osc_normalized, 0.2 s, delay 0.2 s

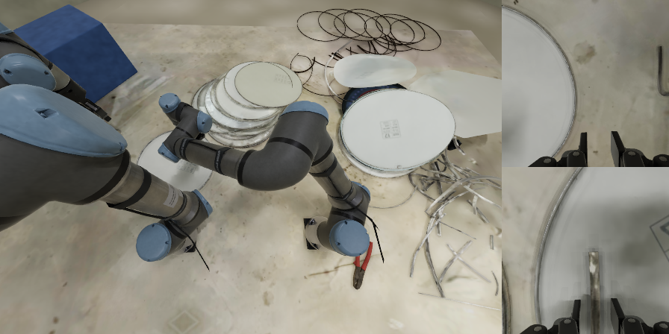R 475 302 33, -1 0 -100, -67 74 0, 31. L 494 638 236, 0 0 -100, 50 86 0, 25. Camera 65 21 772, 34 -3 -94, -2 -100 2

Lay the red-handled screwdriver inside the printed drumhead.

[0.059, -0.318, 0.063, -0.004, 0.006, 0.040, 0.31, 0.000, 0.000, 0.000, 0.000, 0.000, 0.000, 0.41]
